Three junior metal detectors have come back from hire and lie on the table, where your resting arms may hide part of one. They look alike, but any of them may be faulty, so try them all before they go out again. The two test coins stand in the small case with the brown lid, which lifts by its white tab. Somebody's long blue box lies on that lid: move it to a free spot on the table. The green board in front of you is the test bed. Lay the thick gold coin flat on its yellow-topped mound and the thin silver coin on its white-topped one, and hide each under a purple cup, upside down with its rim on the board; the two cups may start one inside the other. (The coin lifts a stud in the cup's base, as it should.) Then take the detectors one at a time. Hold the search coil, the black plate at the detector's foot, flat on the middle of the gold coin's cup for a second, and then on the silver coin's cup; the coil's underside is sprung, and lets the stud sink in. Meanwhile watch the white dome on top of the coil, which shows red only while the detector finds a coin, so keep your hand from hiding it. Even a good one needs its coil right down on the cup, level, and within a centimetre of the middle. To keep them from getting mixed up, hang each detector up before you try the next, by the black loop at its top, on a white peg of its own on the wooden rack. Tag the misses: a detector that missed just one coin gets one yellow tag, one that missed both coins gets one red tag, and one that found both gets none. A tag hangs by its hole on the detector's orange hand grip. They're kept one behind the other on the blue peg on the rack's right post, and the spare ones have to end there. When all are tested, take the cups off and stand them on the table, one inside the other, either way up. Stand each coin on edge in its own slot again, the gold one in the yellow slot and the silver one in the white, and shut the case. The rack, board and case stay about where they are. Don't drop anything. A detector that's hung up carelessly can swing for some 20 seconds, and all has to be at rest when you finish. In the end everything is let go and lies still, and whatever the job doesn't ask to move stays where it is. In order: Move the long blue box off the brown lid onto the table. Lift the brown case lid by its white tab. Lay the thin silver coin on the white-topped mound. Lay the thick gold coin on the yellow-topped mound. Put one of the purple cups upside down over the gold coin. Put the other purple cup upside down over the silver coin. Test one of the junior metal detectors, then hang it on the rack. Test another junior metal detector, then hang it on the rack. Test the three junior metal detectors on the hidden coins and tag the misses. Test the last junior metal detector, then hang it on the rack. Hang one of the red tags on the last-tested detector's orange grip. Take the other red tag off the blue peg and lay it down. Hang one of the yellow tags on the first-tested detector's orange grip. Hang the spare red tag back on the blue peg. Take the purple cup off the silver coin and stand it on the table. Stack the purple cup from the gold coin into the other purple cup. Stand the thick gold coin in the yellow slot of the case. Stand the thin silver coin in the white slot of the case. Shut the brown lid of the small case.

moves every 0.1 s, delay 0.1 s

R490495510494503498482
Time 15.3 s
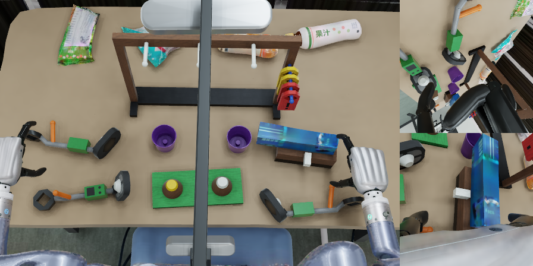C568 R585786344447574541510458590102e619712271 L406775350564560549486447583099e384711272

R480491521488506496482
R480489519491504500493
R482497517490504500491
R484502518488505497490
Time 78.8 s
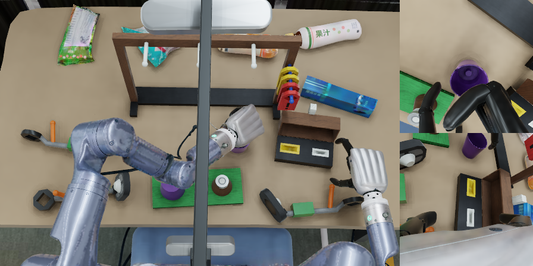C568 R585787344446574540510458590084e611723238 L527800368500600500586500551082e461705328

L502499499
L502499499
hold
hold
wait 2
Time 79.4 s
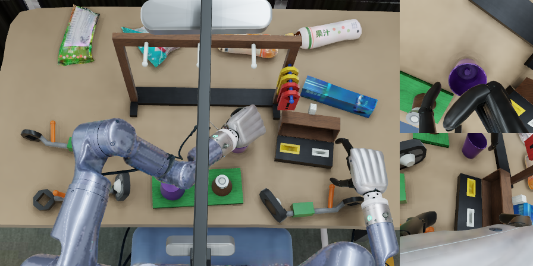C568 R585787344446574540510458590084e611723238 L528800367500600500586500551082e462706328

hold
L500506500
L500511500
L499513499
L499508499
L499507500
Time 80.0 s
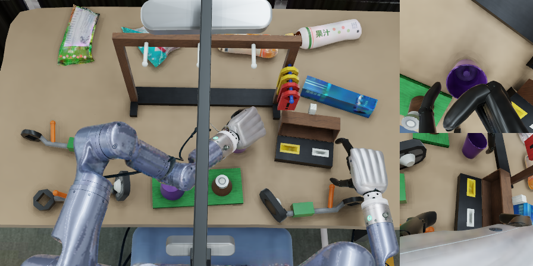C568 R585787344446574540510458590084e611723238 L528803367501600500586499550082e462709328

L499508500
L498509499
L499509499
L499509500
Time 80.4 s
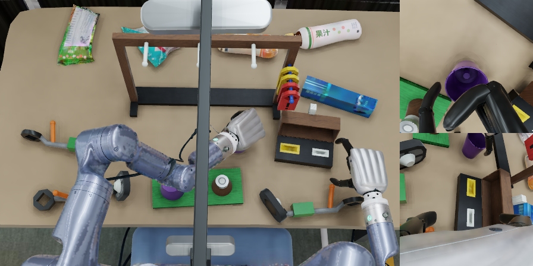C568 R585787344446574540510458590084e611723238 L528806367501600500586499551082e462711327

L499507499
L498504499500500501461
L499502500501500501461
L499501500501500501483
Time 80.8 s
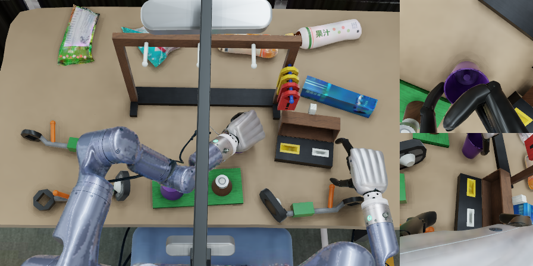C568 R585787344446574540510458590084e611723238 L528808367500600500586500550063e462713327

L499501500500500500489
L498501500500500500489
L499501500500500500489
hold
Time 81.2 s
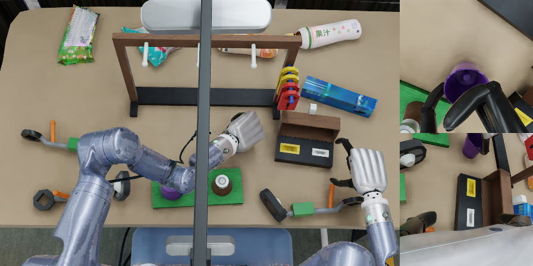C568 R585787344446574540510458590084e611723238 L528808367500600500586499550061e462712327

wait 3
R485490501501497506500 L498487500499500499490
R471480501503494512500 L498473499498499497490
R466477501504492513500 L499470500497498491490
R469479501503492512500 L500476498495498485490
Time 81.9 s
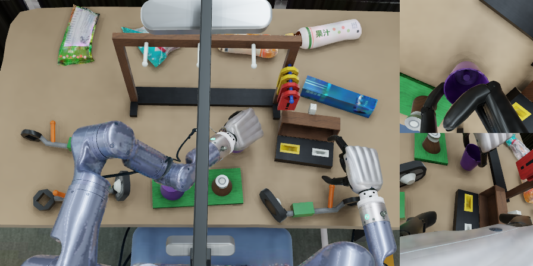C568 R578782344436566539510457590084e612722240 L527802366503600497586498551061e459709328

R478485501502495508500 L498486498496499489490
R478485501502495508500 L498486499496499489490
R473482501503494511500 L500484495494499485490
R477485501503494508500 L498486498496499489490
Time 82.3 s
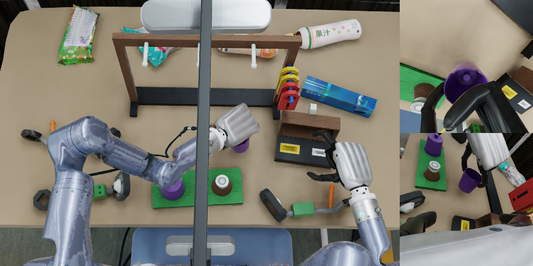C568 R568775344424554536510455589084e613722243 L526797364521597490583487554061e448709329

R477485501502494509496 L498486498496499489490
R473482501503494511500 L499483496494498485490
R478485500503495509500 L497487499496498489490
R477485500502495509500 L498486499497499489490
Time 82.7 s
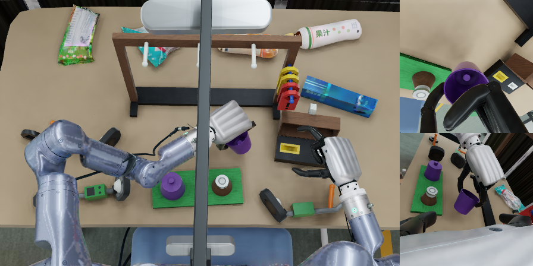C568 R558769345415542531509453588084e614723247 L525792363538591483579478557061e437712328

R473482501502493511500 L499483496495499486490
R476484501503494509500 L497487499496499489490
R477485501503495509500 L498486499496499489490
R473482501502494512500 L498484497495498486490
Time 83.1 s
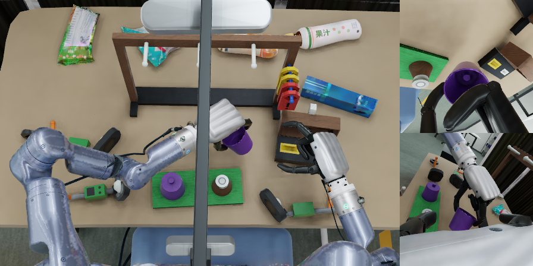C568 R549762345408529525509452587084e614726251 L524788361553582477574470560061e429716325

R477485501502495509500 L497486499497499489490
R477485500503495509500 L497486499497499489490
R472482500503494511500 L498483498495498486490
R477485500502494509500 L497487500497498489490
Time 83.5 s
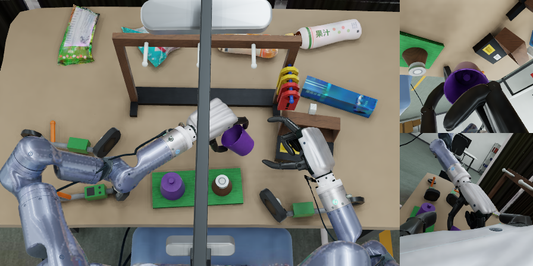C568 R539756345403514519510451586084e613730254 L523783359567569472566462565061e423719322

R490493500501497504500 L498486498497498488490
R498499501e498503498 L498482496494498483490
L496481495493498482490
L495482495494498483490
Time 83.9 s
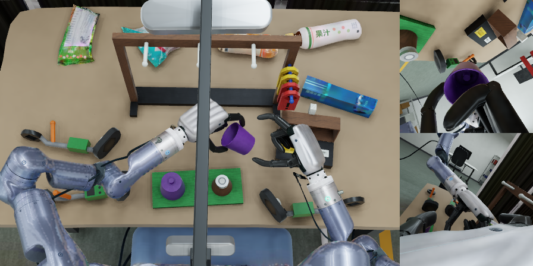C568 R535753345402508515509450586084e612732257 L521777357580551468556456570061e419723319

L496481495494498482490
L496481495493498482490
L496481494493498482490
L496481494494498482490
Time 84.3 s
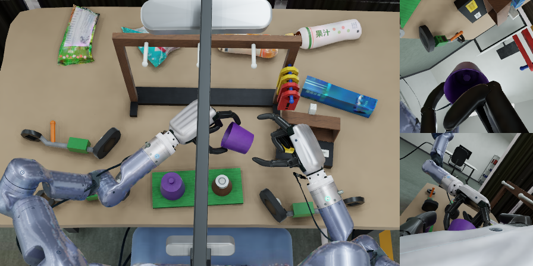C568 R535753345402508515509450586084e612733256 L519770355591525467542452577061e417729315

L496482494494497482490
L496482494493497482490
L498488496496499490490
L498489497497499491490
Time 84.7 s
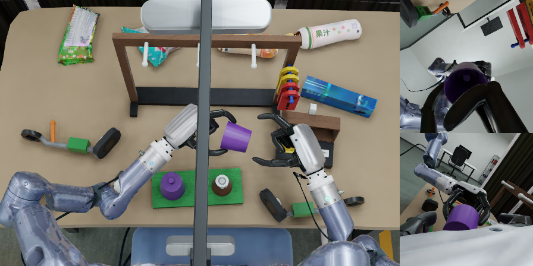C568 R535753346402508515509450586084e612733256 L518764352595500468527452583061e417735310

L497487497496499489490
L498488497496499489490
L499492498498499493490
L499493498499499494490
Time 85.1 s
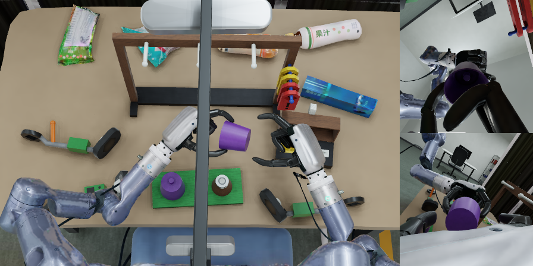C568 R535753346402508515509450586084e612733256 L517761351594485470520454587061e417738308

L498492498498499494490
L499491498498499493490
L499491498497499493490
L499491498498499493490
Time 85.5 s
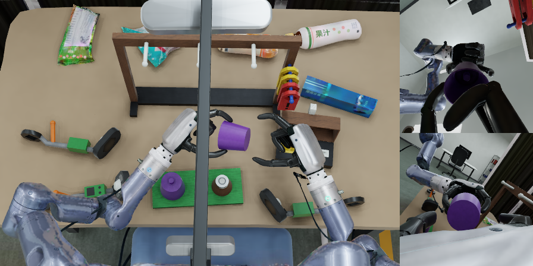C568 R535753346402508515509450586084e612733256 L516759350593477472515456588061e418740307

L498492499498499494490
L499495500500500497490
L499496500
L500496500
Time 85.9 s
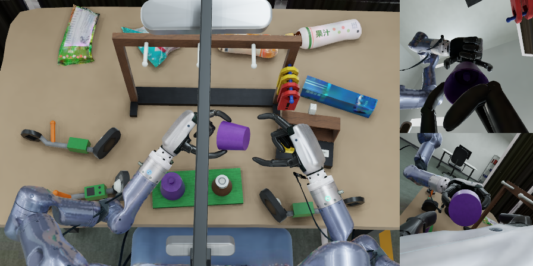C568 R535753346402508515509450586084e612733256 L516757349592471473512457590061e419742305

L500496500
L500497501
L500497501
L500497501
L500498501
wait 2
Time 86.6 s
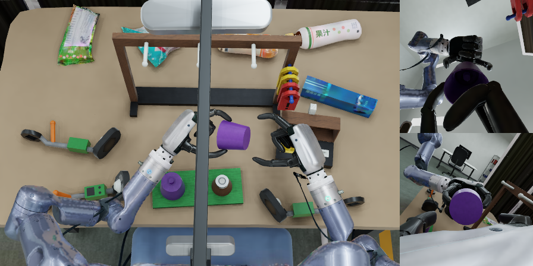C568 R535753346402508515509450586084e612733256 L516756350592471473512457589061e419741306

hold
R493501501
R487501502
R486500502
R492499501
R493500501
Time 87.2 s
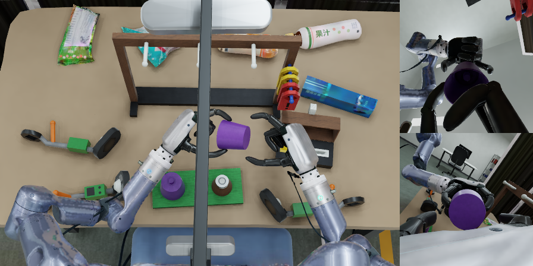C568 R531754346402509516509450586084e610736257 L516756350592471473512457589061e419741306

R493500502
R492500502
R493499501
R493499501
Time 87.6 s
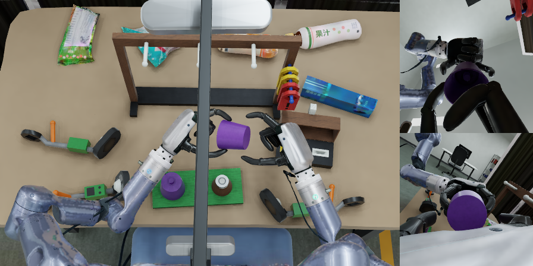C568 R528754347402509516509450586084e609737257 L516756350592471473512457589061e419741306

R493500501
R494500501
R497499501500500501460
R499499500500500501460
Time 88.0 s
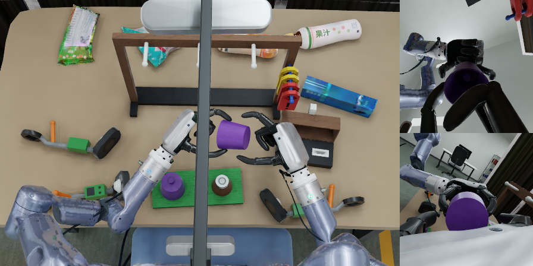C568 R526754347402508516509450586071e608739257 L516756350592471473512457589061e419741306

R499499500500500500482
R499500500500500500488
R499500500500500500488
R499500500500500500488
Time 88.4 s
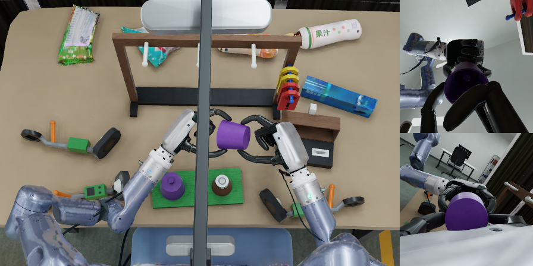C568 R526754347402508516510450586054e607739257 L516756350592471473512456589061e419741306

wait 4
L500500499500500500531
L500500499500500500531
L500500500500500500519
hold
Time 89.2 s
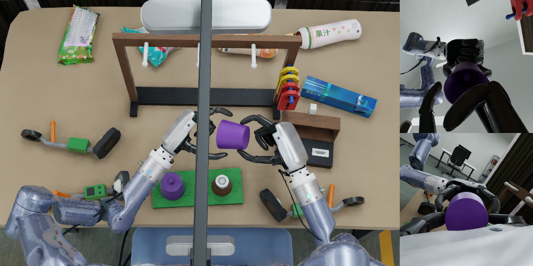C568 R526754347402508516510450586055e607739257 L516756349592470473512457589081e419741306

hold
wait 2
L490491493
L481481486500499501500
L481482487
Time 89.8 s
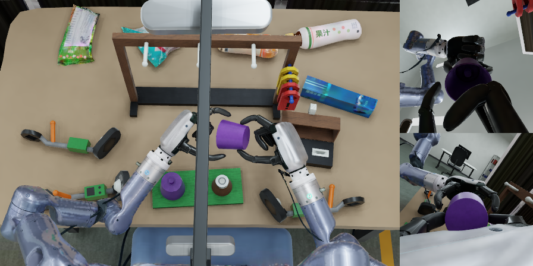C568 R526754347402508516510450586055e607739257 L514754348592471473512456589082e416740305

R500504500501498495490 L475494494500496504500
R499508501501497490490 L467504498500494508500
R499509503501497488490 L463506500500493509500
R499508503500496489490 L464507501500492510500
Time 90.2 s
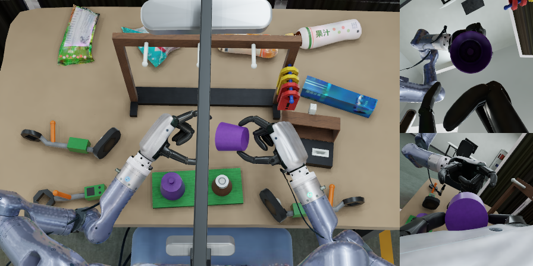C568 R525757347402517513503449586055e609737259 L503752345595478479510457590082e406734301

R499508503500496489490 L464509501500492510500
R499508503501497488490 L463510502500492509500
R500505502500498493490 L475507501500495506500
R500505502500498493490 L476506500501495507500
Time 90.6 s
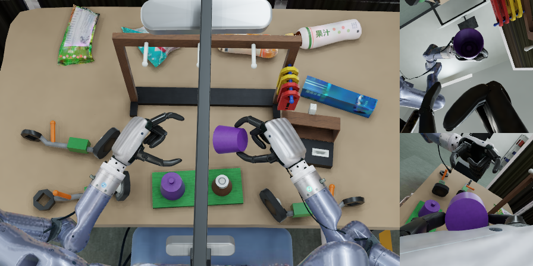C568 R524760348406532508490449585055e611734261 L489755346599490489506457590082e397727295

R499507503501497490490 L470507500501493509500
R499508503501497489490 L463509502500492509500
R500505502500498493490 L475506501500495506500
R500505502500498493490 L475507501501494507500
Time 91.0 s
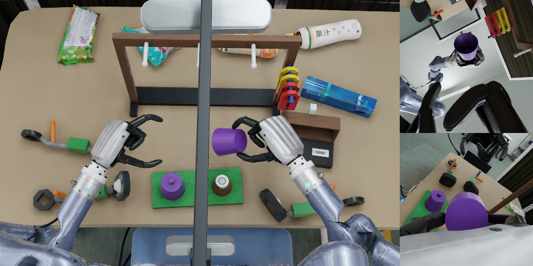C568 R524763349410544505480450584055e613732263 L477758346600501498502457590083e392722290

R499507503500497490490 L469508501501493509500
R499508503500497489490 L463510501500492510500
R499504502500498493490 L475506501500495506500
R499505502500498493490 L475507501500495506500
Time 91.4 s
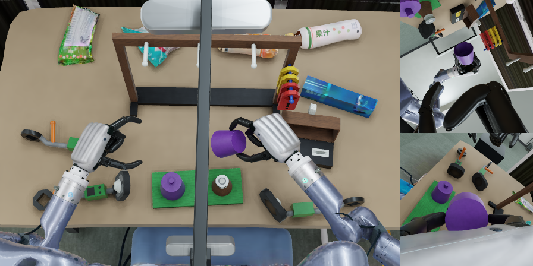C568 R523766349417555502471453583055e613731264 L466761347599513507499455589083e389718286

R499507503501497490490 L469508501501493509500
R499507503500497490490 L463510501501491510500
R499504502500498494490 L475507501500494506500
R499505502500498493490 L475507501500495507500
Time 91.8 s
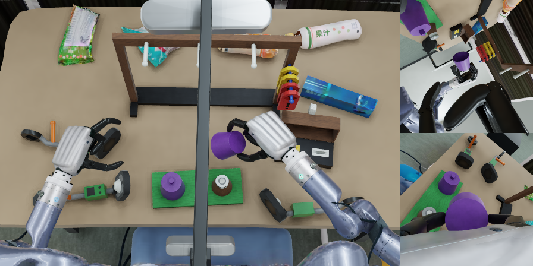C568 R523769350424566499461457582055e613732264 L454764347596523516496454589083e387715282

R499507503501497490490 L469508501500493509500
R498507502500497490490 L462510501500491510500
R499505502500498493490 L475507501500494506500
R500505502500498493490 L475507501500495507500
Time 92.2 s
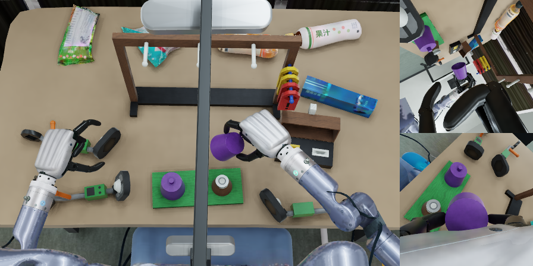C568 R522772350434575496452462579055e609738263 L443767348591533525493453588083e385712278

R500508502500498490490 L469508501501494509500
R499508502500497489490 L462509501501491510500
R500506502500499493490 L474506501500494506500
R499506499500499493490 L475506501500494506500
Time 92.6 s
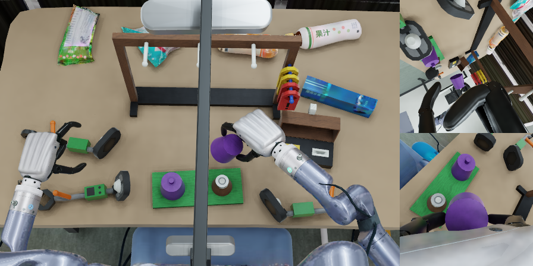C568 R521775351444583493445469578055e604744263 L431770348584543533491451587083e385711275

R498509496499498490490 L468507502501493509500
R498511495499497488490 L462509502501492510500
R498507497500498492490 L475505502501495507500
R498507493499499493490 L475506501501494506500
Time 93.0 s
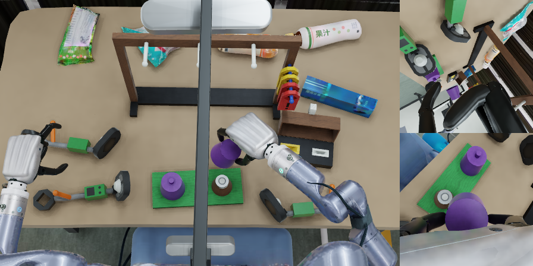C568 R520779349456589491439478576055e600748265 L420773349575552541489449585083e384710273

R497510490498499492490 L471507502501493508500
R496510489498499491490 L470508501500493508500
R496509490498499492490 L477505501501495506500
R498505494499499495490e501499507 L486503501501497503500
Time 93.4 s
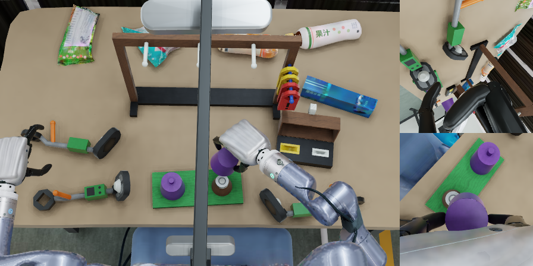C568 R519782345466593488436487575055e596751267 L409775349566559547487447584083e384711271

R498506493499499496490e503497507 L494501501
R499508492499499494490
R497507491499499494490
R497505494499500495490
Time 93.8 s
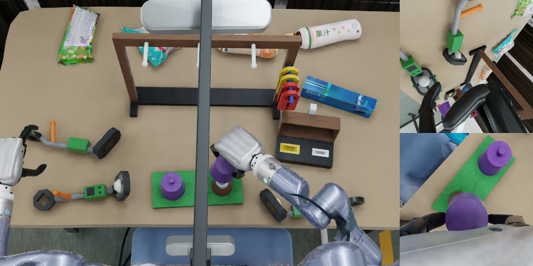C568 R518785341474595485434493575055e596751269 L407776350564560548487446583083e384712271

R498504495499500497490e503497510
R499504495499500497490e506494510
R500505496500499496490
R499504495499499497490
